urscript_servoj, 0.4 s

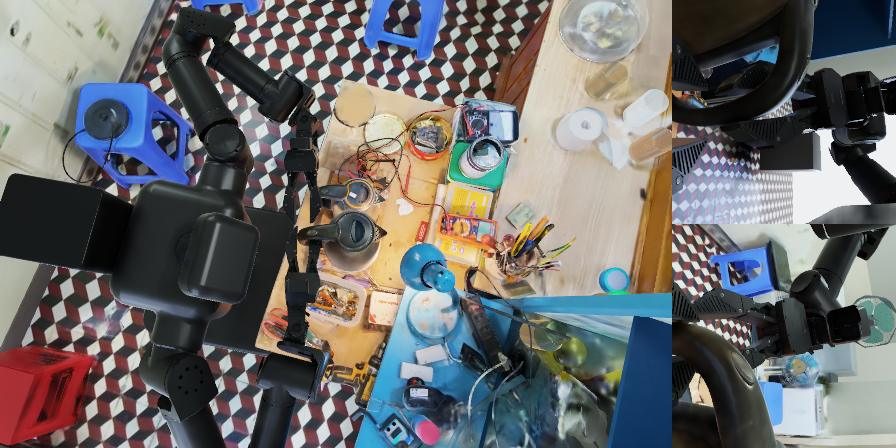R joints -45 -55 58 -150 -69 34 17, 177 111 407, -20 92 -33, 98 18 -9, 28. L joints 89 48 54 -146 41 -17 -53, 166 150 384, 19 -94 -27, -98 -17 -10, 39. Camera 303 -56 1486, -5 19 -98, 98 19 -1
servoj([-0.7940, -0.9649, 1.0150, -2.6152, -1.2042, 0.5962, 0.2955]) # right
rq_move(189) # right
servoj([1.5456, 0.8379, 0.9457, -2.5554, 0.7135, -0.3024, -0.9321]) # left
rq_move(163) # left

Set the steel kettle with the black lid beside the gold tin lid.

servoj([-0.8401, -0.9121, 0.9983, -2.6174, -1.2697, 0.6423, 0.2470]) # right
rq_move(255) # right
